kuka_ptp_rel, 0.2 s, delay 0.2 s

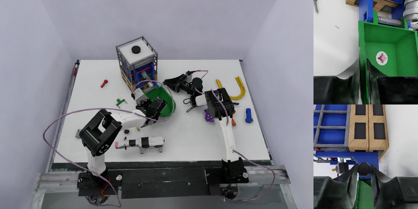R joints 13 151 86 63 -39 89, 549 -45 61, 62 79 -2, 0 -3 -100, 22. L joints -47 106 60 -6 -48 -70, 375 75 73, 83 23 -52, 46 -80 39, 10. Camera -169 60 981, 52 -3 -86, -3 -100 2

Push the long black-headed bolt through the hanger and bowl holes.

R: PTP_REL {A1 -0.09, A2 0.22, A3 0.11, A4 0.47, A5 -0.06, A6 0.10}
R: GRIP(0.0)
L: PTP_REL {A1 -0.10, A2 -0.09, A3 -0.13, A4 0.37, A5 0.38, A6 0.39}
L: GRIP(0.0)
